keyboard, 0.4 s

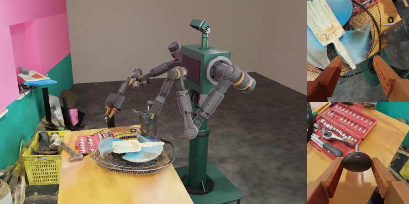R -298 786 1900, -44 71 -55, -78 0 62, 32. L 1 642 1555, -33 89 31, 29 -21 93, 36. Camera 911, 0 34 94, 100 0 0

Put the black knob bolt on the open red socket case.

R> a61 f33 s79 e9 x14 L> x1
